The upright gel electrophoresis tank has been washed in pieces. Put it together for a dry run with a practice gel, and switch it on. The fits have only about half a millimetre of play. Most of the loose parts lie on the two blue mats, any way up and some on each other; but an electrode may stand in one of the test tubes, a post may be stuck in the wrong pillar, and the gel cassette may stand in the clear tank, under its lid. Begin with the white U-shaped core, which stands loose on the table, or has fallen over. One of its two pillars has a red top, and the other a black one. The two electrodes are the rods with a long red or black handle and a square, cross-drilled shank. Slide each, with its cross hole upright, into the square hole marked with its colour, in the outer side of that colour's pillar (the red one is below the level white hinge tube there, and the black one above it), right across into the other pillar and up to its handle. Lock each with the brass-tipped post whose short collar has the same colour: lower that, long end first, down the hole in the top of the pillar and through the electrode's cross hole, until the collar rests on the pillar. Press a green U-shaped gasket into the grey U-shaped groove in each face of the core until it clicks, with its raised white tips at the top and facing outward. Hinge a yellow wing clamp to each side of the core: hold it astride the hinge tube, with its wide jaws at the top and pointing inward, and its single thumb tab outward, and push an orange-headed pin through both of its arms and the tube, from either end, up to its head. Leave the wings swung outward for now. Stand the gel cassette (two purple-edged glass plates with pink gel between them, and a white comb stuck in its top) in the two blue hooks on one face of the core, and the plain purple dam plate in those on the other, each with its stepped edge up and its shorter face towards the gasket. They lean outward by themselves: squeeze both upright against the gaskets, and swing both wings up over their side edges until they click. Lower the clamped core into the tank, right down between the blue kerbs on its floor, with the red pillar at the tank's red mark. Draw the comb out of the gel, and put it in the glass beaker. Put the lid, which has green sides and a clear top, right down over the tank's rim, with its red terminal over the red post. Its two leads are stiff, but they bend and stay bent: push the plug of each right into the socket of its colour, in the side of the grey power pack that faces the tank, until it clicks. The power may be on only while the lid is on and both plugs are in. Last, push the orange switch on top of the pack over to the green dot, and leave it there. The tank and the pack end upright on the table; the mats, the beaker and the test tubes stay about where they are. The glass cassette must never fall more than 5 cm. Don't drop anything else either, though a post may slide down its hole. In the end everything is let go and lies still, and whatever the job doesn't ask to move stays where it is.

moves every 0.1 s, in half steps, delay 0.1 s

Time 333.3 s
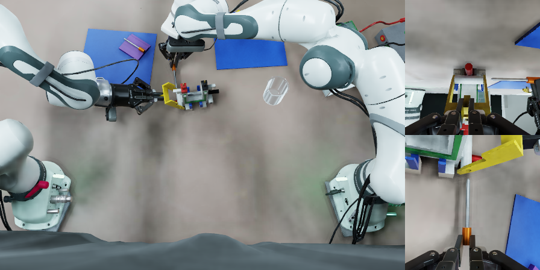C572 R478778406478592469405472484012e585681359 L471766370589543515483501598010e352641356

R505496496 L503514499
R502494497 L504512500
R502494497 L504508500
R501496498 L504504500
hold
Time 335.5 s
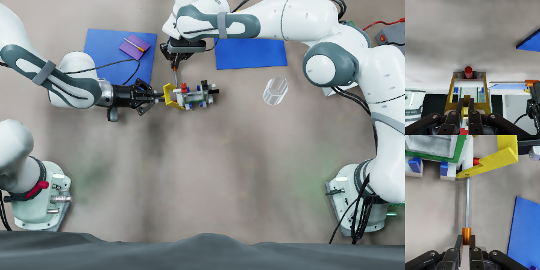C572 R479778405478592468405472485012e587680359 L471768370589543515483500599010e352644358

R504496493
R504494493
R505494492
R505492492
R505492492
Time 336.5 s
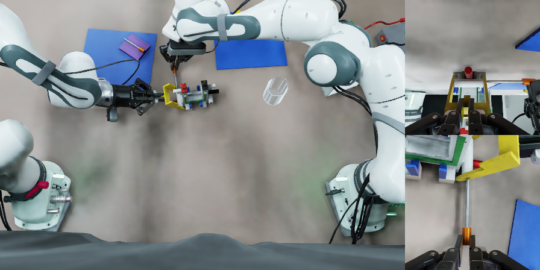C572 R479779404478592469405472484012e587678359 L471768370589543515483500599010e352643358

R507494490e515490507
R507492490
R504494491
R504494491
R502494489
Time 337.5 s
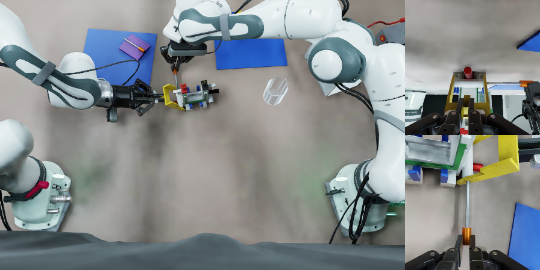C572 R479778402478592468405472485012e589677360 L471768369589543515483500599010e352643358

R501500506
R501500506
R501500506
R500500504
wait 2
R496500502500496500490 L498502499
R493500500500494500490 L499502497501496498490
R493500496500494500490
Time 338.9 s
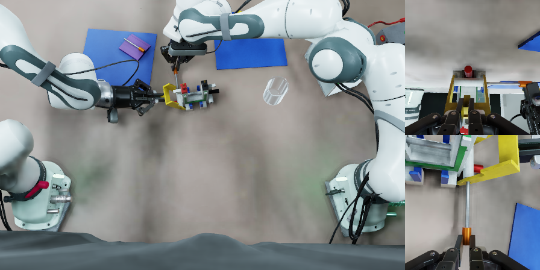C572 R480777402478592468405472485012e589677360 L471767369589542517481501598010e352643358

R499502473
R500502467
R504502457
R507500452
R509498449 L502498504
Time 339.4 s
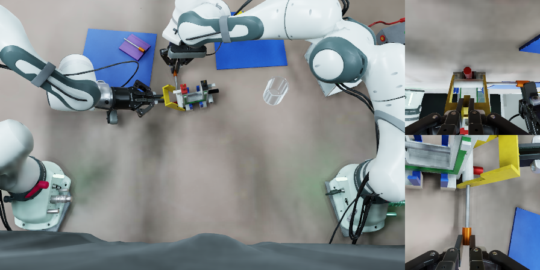C572 R479778399479592468405472483012e589675360 L471768369589542517481500598010e352643358

R511498450 L503498502
R512498453 L503498502
R512498455
R512498460
R510498466
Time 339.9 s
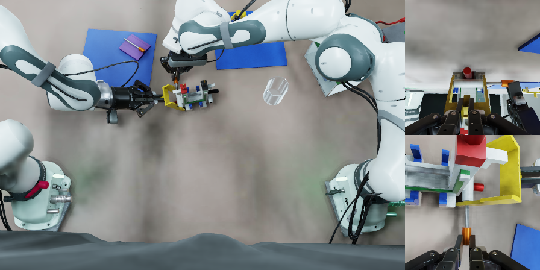C572 R480778392480593468406473481012e590670359 L471768369589542517481499598010e352643358

R508498472
R508498477
R507498478
R506498480
R506498480e516490505
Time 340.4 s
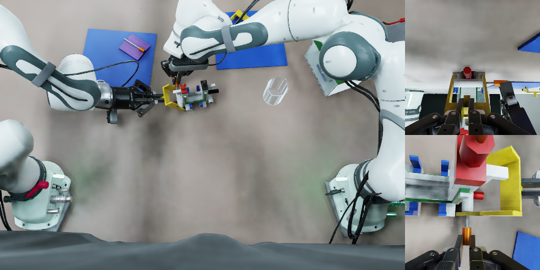C572 R481778389480593468406473481012e591668359 L471768369589542517481499598010e352643358

R506498480e516490505
R506498480
R506498480
R504498479
R505498477
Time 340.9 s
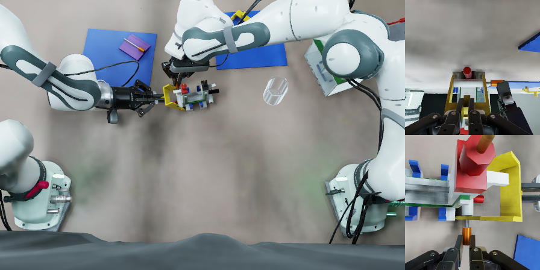C572 R481778387479592468406472482012e592667359 L471768369589542517482499598010e352643358

R504498479
R504498483
R503498485
R503498488
R503498488
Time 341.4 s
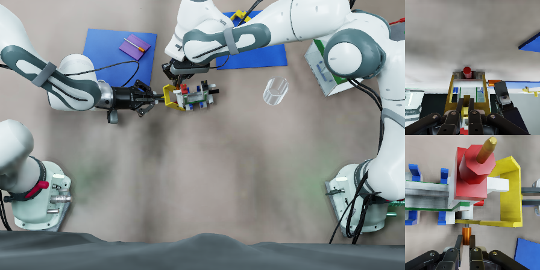C572 R482778386479592468406472482012e593666359 L471768369589542517482499598010e352643358

R502498489
R503500492
R500500496
hold
hold
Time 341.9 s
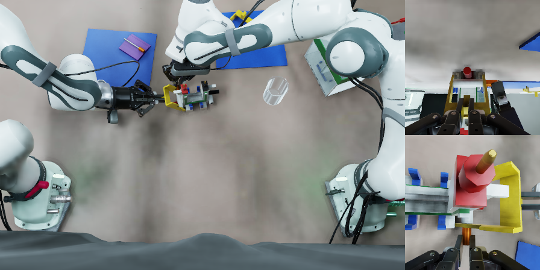C572 R482778385479592468406472482012e594665359 L471768369589542517482499598010e353643358

hold
R500500500500500500514 L499500502500500500514
R500500500500500500511 L499500502500500500511
R500500500500500500511 L499500502500500500511
R499498502500500500505
R500498507 L495502492
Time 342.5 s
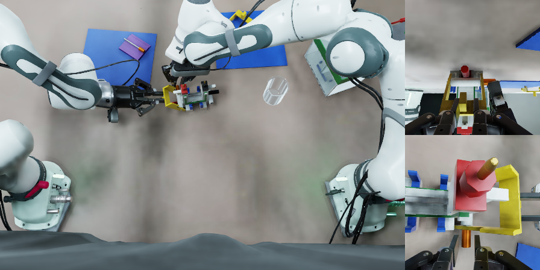C572 R482778384479592467406472482024e594665359 L472767370589542518481499598021e353643358

R500500507 L497502491
R500500507 L497502491
R500502507 L498502492
R500502504 L498500492
R498502503 L498500492
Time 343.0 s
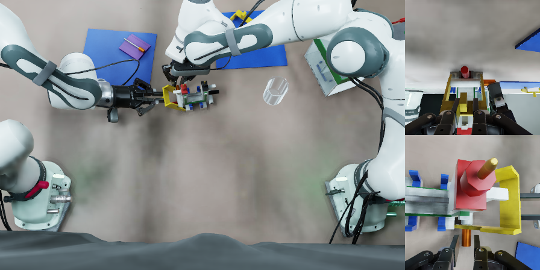C572 R482777384479592468406472482023e594665359 L471768370589542517481499598021e353643358

L498500492
L499500494
hold
hold
hold
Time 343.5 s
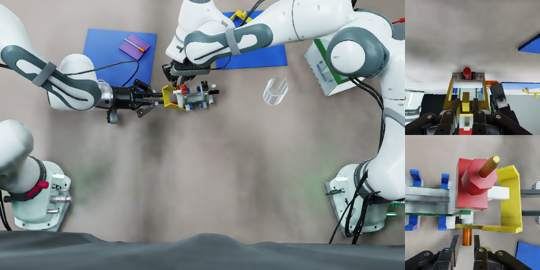C572 R482777385479592468406472482023e594665359 L471768369589543517481500598021e352643358

hold
hold
hold
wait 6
R506474509 L473488494
R511448519 L445476489
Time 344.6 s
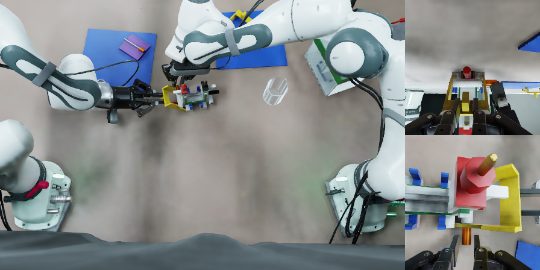C572 R482777385479592468406472482023e594665359 L471767369589542517482499598021e351643357

R513440520 L440474490
R532438535498508499500 L443466492502502504500
R549444546496514495500 L459462493507506507500
R558454550495520492500 L476462494509510508500e490452441
R567466555494524491500 L486470496515516510500e503460454
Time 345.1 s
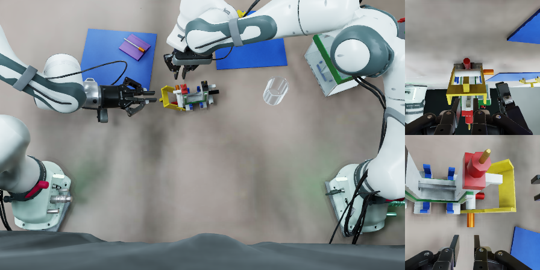C572 R485770392480593469405474485023e596662359 L464760368591539517483496598021e343639350

R569474559494528491500 L492480497518520509500
R570480562495530490500 L496486502521522509500
R554484542495524492500 L498494503515516507500
R554484542495524492500 L497494505515516507500
R554482545495524492500 L498494506517516506500
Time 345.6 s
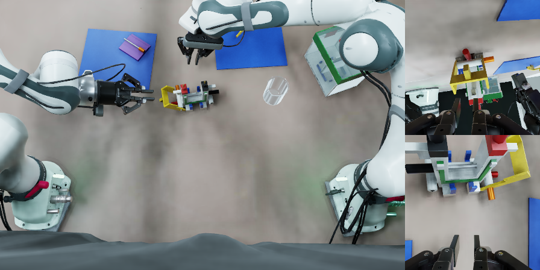C572 R497768404481594471402480500023e601660360 L464756366592538511495483598021e341636345

R562482555495528490500 L499492509522520507500
R551482543495522492500 L498496511516514508500
R553480546495524492500 L497496512519514508500
R554482549494526494500 L499494513521516509500e508488488
R562482559495528492500 L499492513526520507500e505490489
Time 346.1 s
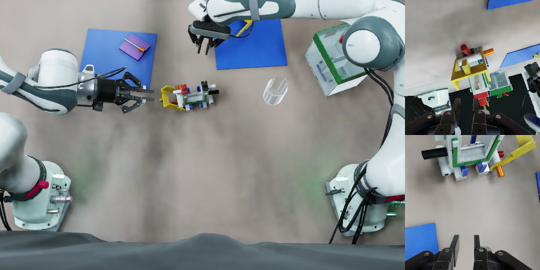C572 R506767415482594472402486514023e603659362 L464754365592538505506472596021e341635344

R550482544496522495500 L499494516522516507500
R552482545496522495500 L500492519523516505500
R552482548496526495500 L501490520523516505500
R561482556497528493500 L503488521526518505500
R548484543496522495500 L502490523520514506500
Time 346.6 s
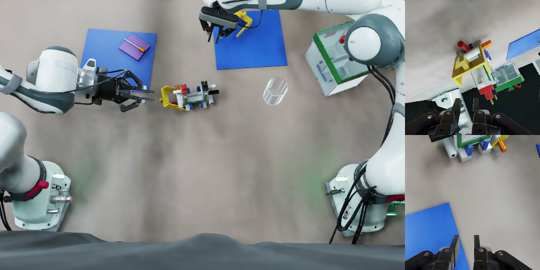C572 R515766426483595474404490528023e606660363 L464752364592538498518460590021e341634342

R552484545496522495500 L501490524523514505500
R551484550496524495500 L503490525524516506500
R557486559496528495500 L501490527527518506500
R544488545497522498500 L503492528523514505500
R547490549497522498500 L503490528523514505500
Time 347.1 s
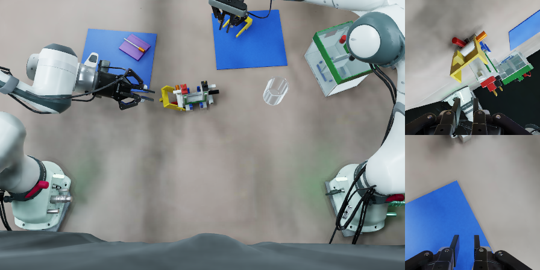C572 R526764437485596477409495541023e608660364 L465750364592539492528449581021e340633341

R546494554497524498500 L506488528524516504500
R552494563497528498500 L506484528528520501500
R538498548497522501500 L505486529522514502500
R540500552497522501500 L507486530525516502500
R544500557496524500500 L508484529528520501500
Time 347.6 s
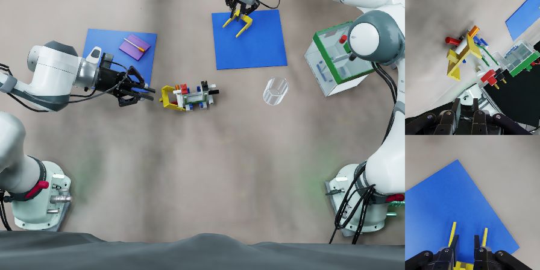C572 R536762447485597480415498552023e611662366 L465748364591540486537440570021e341632340

R542498556496522500500 L508482529528520501500
R549498565497524501500 L511480531533524500500
R548498566497524501500 L511478531536526500500
R536500552499520502500 L511482531529520500500
R520502532498514503500 L513482532532522499500
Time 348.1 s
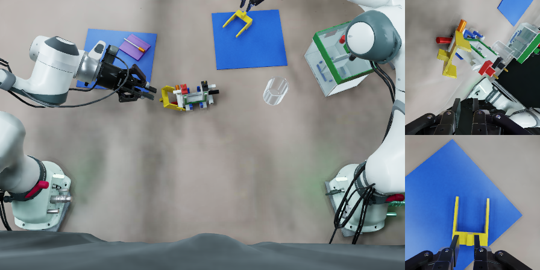C572 R545761458486597482421501562023e612666368 L466746363588542478546429553021e344630338

R505504515498508503500 L514480533536528500500
R498502503498506503500 L517478532540532497500
R497502501498506503500 L522476536542534498500
R496500500498504503500 L525478535543536497500
R496500500498504503500 L529478533544538498500
